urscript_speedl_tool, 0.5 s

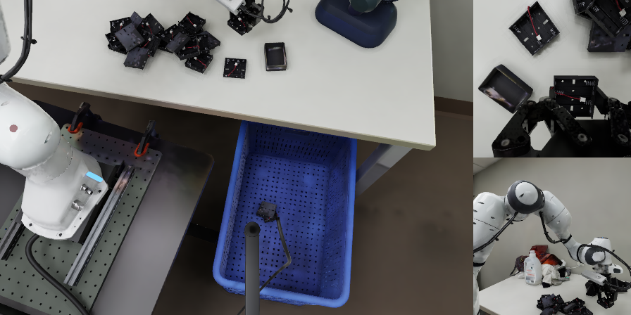R 11 755 731, 0 100 -1, -72 1 70, 58. Camera 831, 0 92 39, 100 0 0

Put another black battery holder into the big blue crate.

speedl(in_tool([0.068, -0.263, -0.024, 0.03, 0.00, 0.27]), a=5)
rq_move(202)
